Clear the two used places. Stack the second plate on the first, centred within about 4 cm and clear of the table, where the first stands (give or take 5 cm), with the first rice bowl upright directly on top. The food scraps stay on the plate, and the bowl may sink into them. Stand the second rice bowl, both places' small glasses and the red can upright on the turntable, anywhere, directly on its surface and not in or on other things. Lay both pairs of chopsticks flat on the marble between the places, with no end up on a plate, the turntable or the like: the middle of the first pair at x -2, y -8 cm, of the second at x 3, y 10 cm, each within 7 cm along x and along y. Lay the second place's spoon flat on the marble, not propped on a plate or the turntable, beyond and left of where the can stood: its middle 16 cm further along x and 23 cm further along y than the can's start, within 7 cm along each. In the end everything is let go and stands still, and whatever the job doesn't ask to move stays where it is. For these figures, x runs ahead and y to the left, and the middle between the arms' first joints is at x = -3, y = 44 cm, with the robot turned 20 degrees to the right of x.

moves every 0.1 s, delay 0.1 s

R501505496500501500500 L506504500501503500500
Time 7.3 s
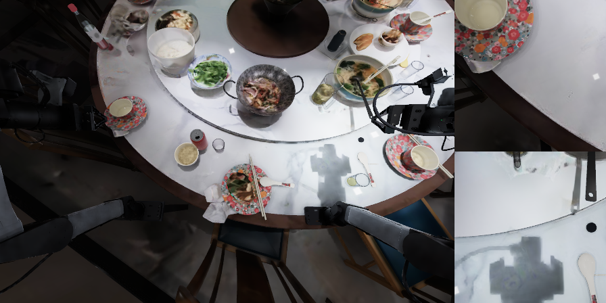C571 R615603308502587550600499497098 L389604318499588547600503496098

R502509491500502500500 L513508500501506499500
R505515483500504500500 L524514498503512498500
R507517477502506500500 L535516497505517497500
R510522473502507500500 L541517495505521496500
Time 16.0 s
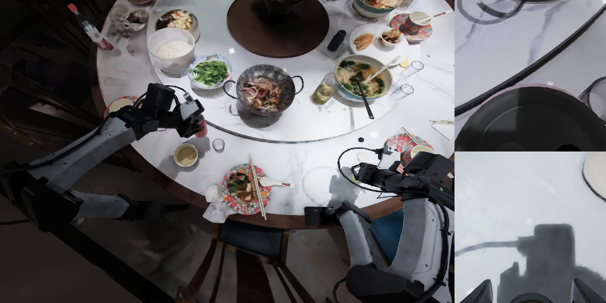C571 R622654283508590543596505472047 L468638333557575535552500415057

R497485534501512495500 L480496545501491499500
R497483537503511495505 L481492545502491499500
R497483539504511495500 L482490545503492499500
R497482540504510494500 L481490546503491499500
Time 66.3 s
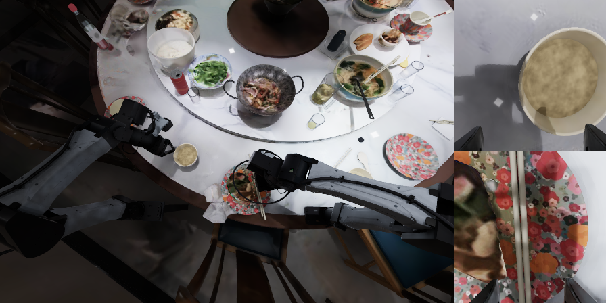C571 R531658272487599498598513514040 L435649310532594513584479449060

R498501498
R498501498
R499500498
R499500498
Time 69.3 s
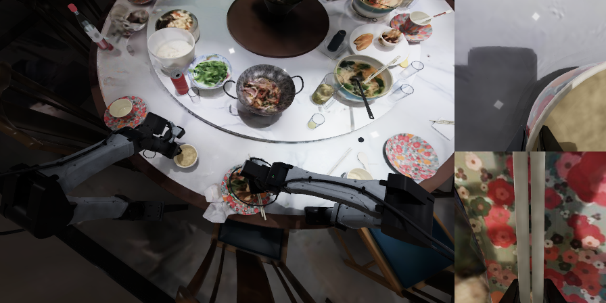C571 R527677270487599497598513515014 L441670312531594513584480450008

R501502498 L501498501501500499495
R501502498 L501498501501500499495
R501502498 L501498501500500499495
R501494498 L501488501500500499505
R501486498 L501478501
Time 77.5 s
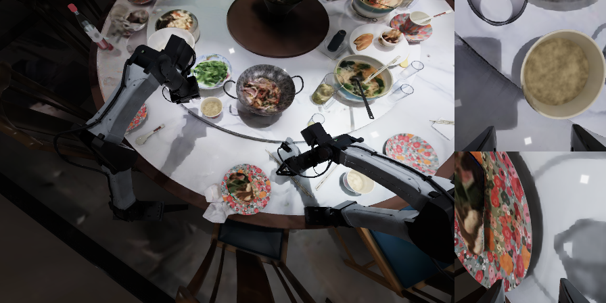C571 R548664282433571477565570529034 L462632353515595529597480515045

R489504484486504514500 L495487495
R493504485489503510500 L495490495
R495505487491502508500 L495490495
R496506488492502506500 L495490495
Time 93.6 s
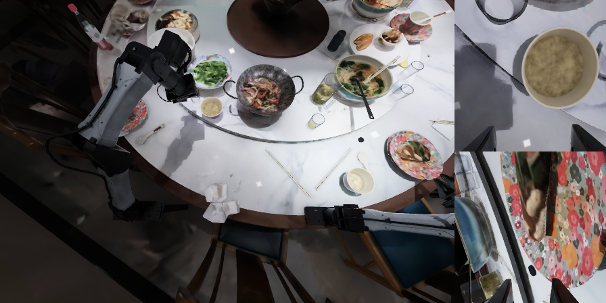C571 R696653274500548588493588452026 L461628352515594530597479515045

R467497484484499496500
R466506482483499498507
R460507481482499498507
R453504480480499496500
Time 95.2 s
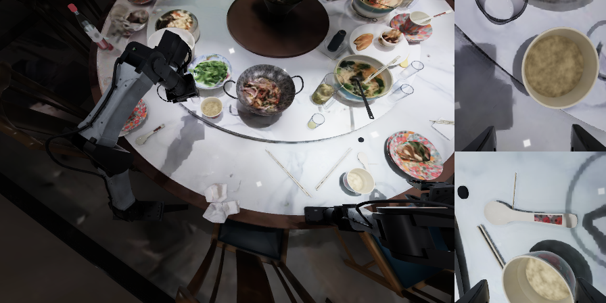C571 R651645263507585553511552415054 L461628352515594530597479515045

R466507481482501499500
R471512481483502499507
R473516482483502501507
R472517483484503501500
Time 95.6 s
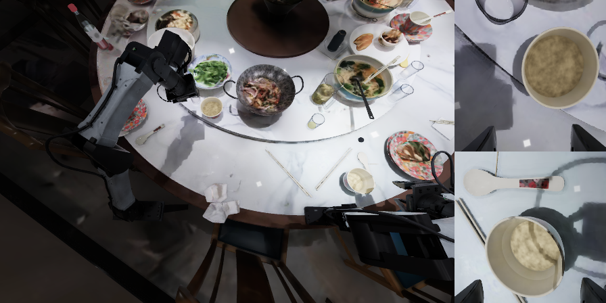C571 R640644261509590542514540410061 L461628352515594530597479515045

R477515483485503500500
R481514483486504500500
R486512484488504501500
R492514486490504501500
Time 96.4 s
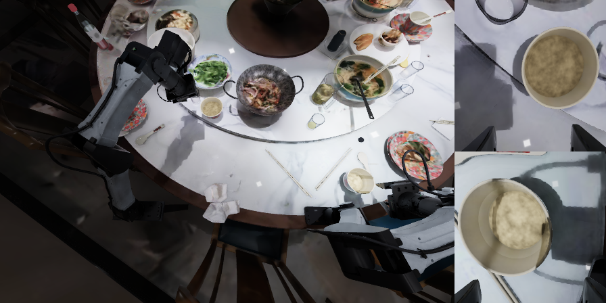C571 R631648259510594531514530406062 L461628352515594530597479515045

R498515490493502500500
R498512490493502499500
R499510489494502499500
R499508489494502499500
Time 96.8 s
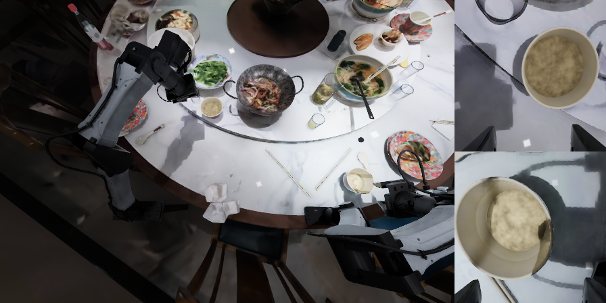C571 R631650260509595531514529406062 L461628352515594530597479515045

R499508489494502499500
R499508489494502499500
R499508489494502499500
R499508489494502500500
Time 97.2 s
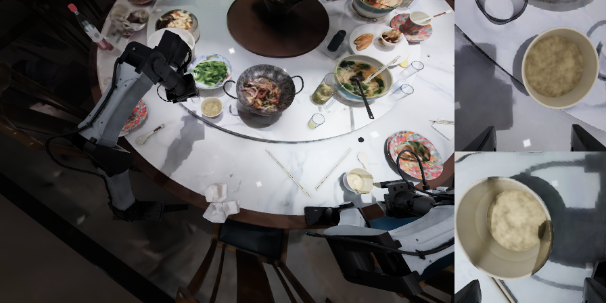C571 R630650260510595531514529405062 L461628352515594530597479515045

R500508489494502500500
R500506491495502499500
R500506491495502499500
R500505492496501500500
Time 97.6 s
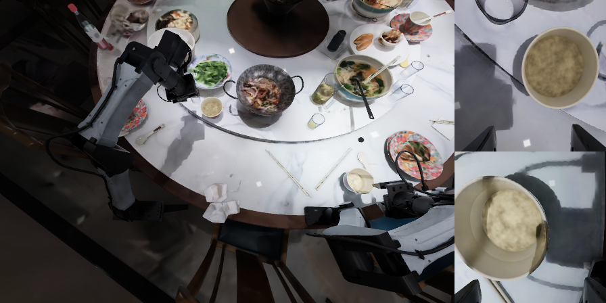C571 R630651259510595529514528405062 L461628352515594530597479515045

R500505492496501500500
R500505493496501500500
R500505493496501500500
R500505493496501500500
R500505493496501500500
R500505493496501500500
R500505493496501500500
R500505493496501500500
R500504494497501500500
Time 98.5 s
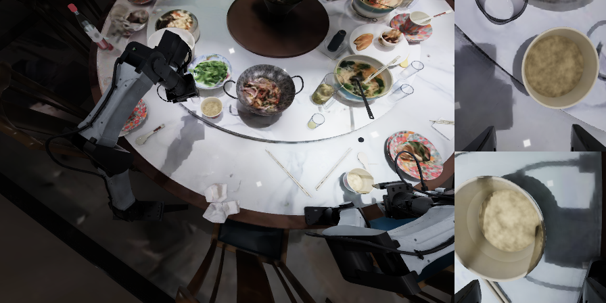C571 R630651258510595528513527405062 L461628352515594530597479515045

R500502496
R500501497
R500501498
hold
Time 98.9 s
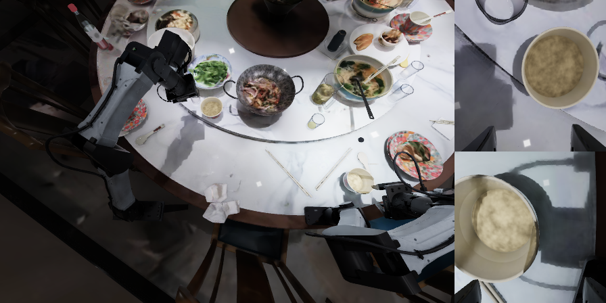C571 R630652257510596526513525404062 L461628352515594530597479515045

hold
R501510500
R502519502
R503531504
R502537506
R499527503
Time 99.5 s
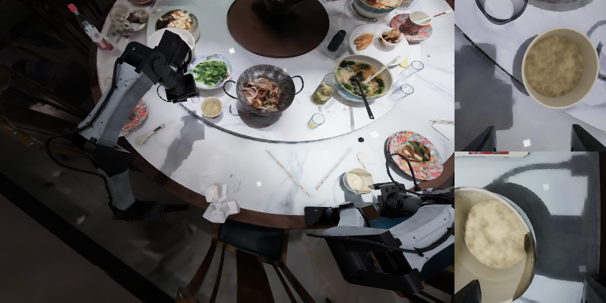C571 R633659258512596527514525404062 L461628352515594530597479515045

R498525503499501503500
R502525506
R499526506
R497522503499501503500
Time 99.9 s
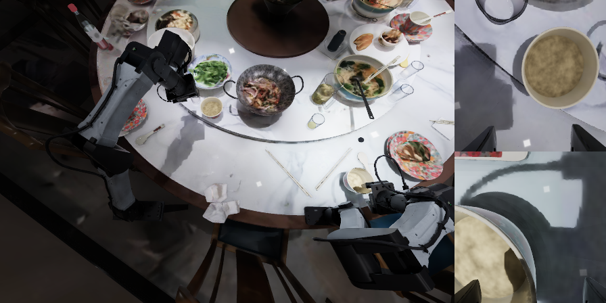C571 R634669260512596527514525404062 L461628352515594530597479515045

R498512501499501502495
R498505500499501502495
R499502500499501501490
R499501501499500500490
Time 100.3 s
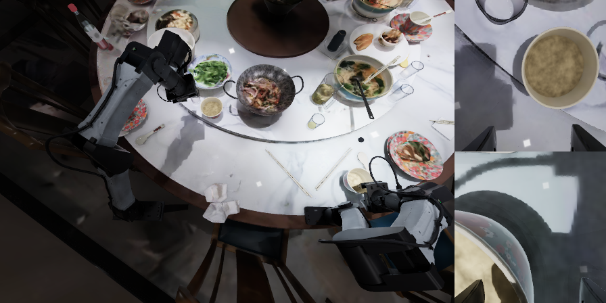C571 R633672261511596526513525404056 L461628352515594530597479515045

R499501501500500500490
R499501500500500501490
R499501500500500501490
R500500500500500500490
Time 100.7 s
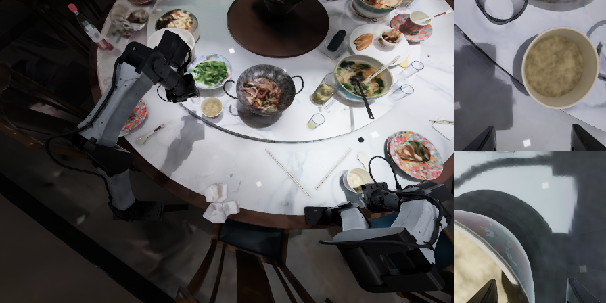C571 R633673261511596526513524404040 L461628352515594530597479515045

R499500500500500500490
R500500500500500500490
R500500500500500500490
R500500500500500500490
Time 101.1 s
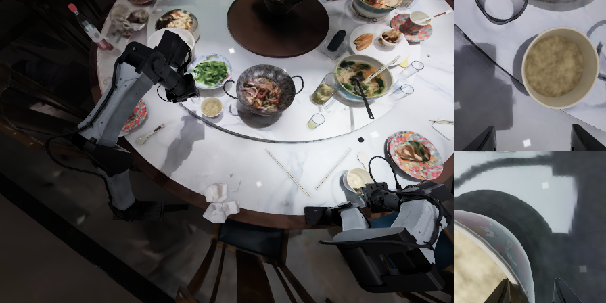C571 R633673261511596526513524404025 L461628352515594530597479515045

R500500500500500501490
R500500500500500500490
R500500500500500500492
R499500500500500500494
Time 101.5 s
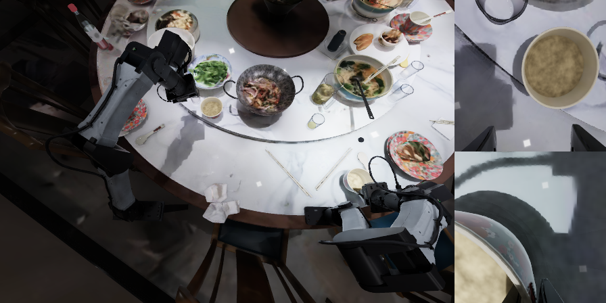C571 R633673261511596526513524404012 L461628352515594530597479515045

R500500500500500500495
R500500500500500500495
R500500500500500500495
R500490500500500500505
R500479500
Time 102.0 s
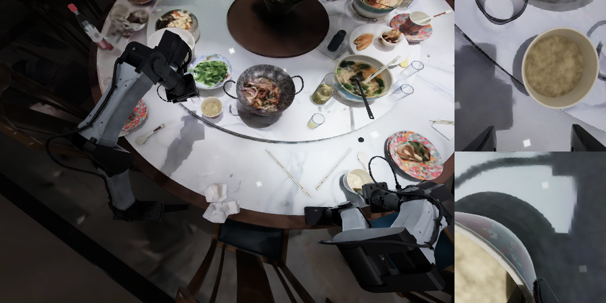C571 R633673261511596526513524404008 L461628352515594530597479515045

R503457502
R511437506502500497500
R531441515504501493500
R542456519504502493500
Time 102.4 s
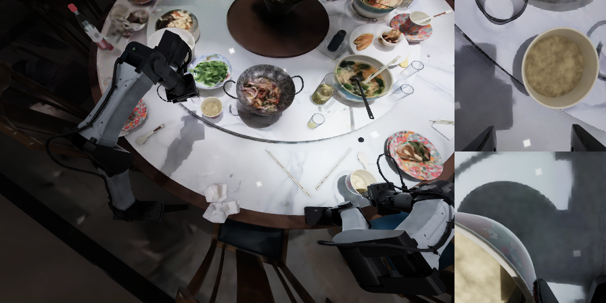C571 R631662259506597522512521403008 L461628352515594530597479515045

R543472519503503497500
R544481520502503497500
R547485521503504496500
R547487521503504496500
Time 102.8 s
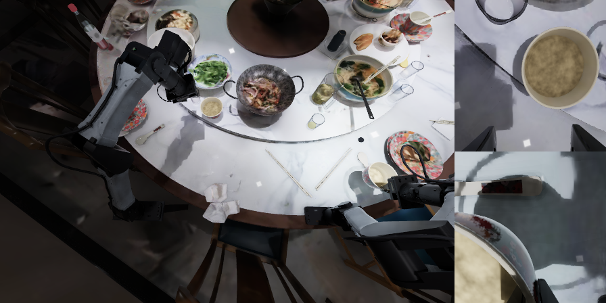C571 R644657264507597522509521403008 L461628352515594530597479515045

R536487517503503496500
R537488517503503496500
R541488518503503496500
R549488521503503496500
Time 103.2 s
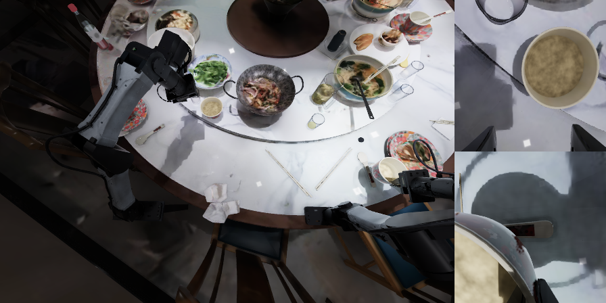C571 R654658268508597521506521402008 L461628352515594530597479515045

R538488517503503496500
R539488517503503496500
R542488518503504496500
R549489521503504496500
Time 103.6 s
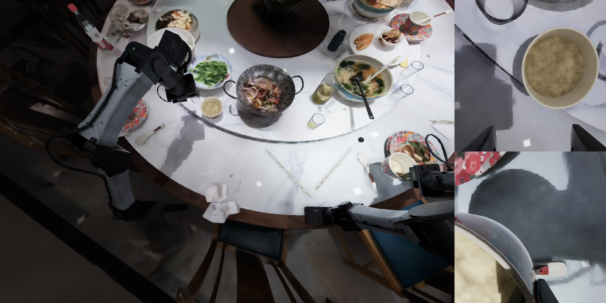C571 R665658273508597521504521402008 L461628352515594530597479515045

R539489517503503496500
R540488517503503496500
R543488518503503496500
R549489520502504496500
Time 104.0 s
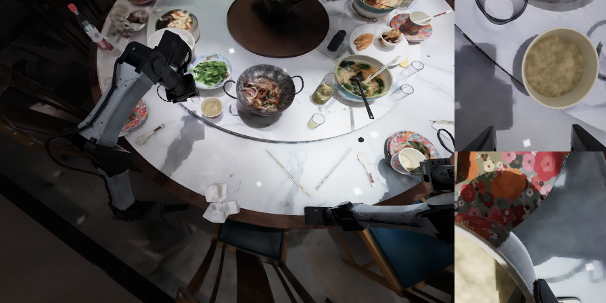C571 R677659278509597521502521402008 L461628352515594530597479515045

R537490515502503497500
R537490515502504497500
R540490517502504497500
R546491519503504497500
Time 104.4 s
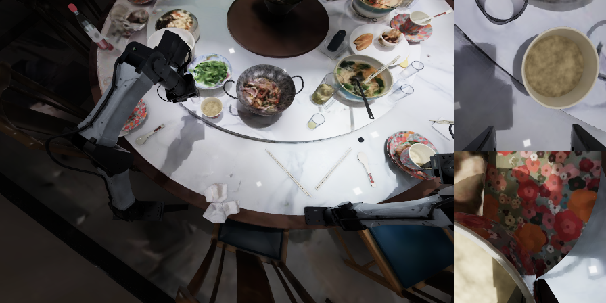C571 R686659281510597521499521402008 L461628352515594530597479515045

R535492515502503497500
R527499512502502497500
R522503510502502497500
R521506510502502497500
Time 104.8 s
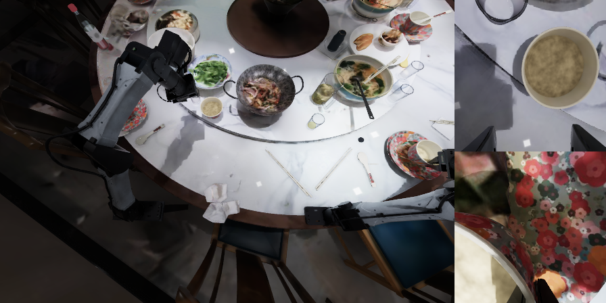C571 R697662286510597521497521402008 L461628352515594530597479515045

R520505509503502497500
R518500509503501497500
R516496508503501496500
R514495507503501496500
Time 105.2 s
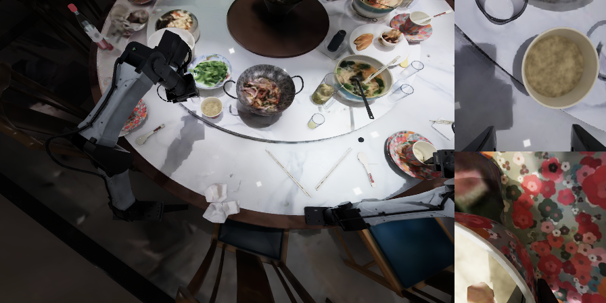C571 R700667287509598520495520402008 L461628352515594530597479515045

R512497506503501496500
R510500505502501497500
R508503504
R504505503
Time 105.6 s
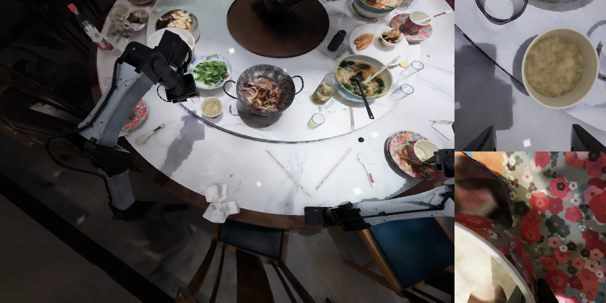C571 R702667288513597521496522403008 L461628352515594530597479515045

R503504502
R501503502
R500503502
R500503502
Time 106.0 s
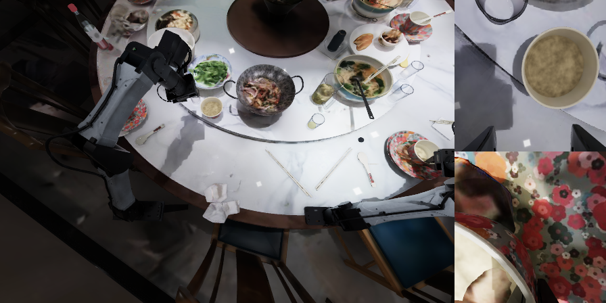C571 R703668288514597522496523403008 L461628352515594530597479515045

R500503501
R500503501
R500503501
R500503502
R500503502
R500503501
R500503501
R500503501
R500503501
R500503501
R500503501
R500503501
R500502500
R500502500
R500502500
R500502500
R500502500
R500502500
R500502500
R500502500
R500502500
R500502500500500501539
R500502500500500501539
R501499500500500500520
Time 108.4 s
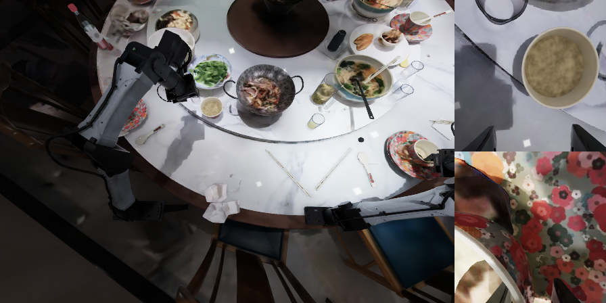C571 R703670288513597521495522403035 L461628352515594530597479515045

R502492501
R502491501
R502491501
R502482501
R502474501
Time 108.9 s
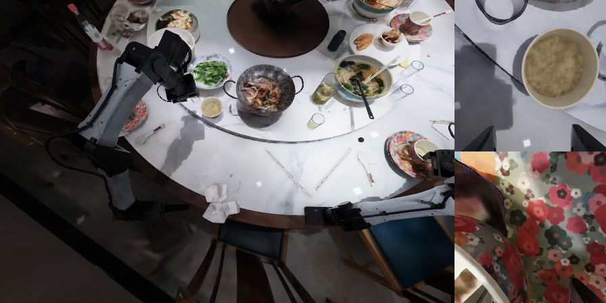C571 R702671288511597521495521402045 L461628352515594530597479515045

R504456502502500497500
R509439504503500494500
R505428502503500493500
R499422499503500492500
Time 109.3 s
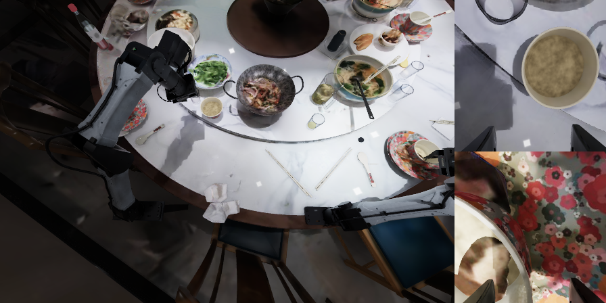C571 R701663287507598519494519402045 L461628352515594530597479515045

R491424495504500492500
R486424493504500490500
R487435493504500490500
R490446495504499491500
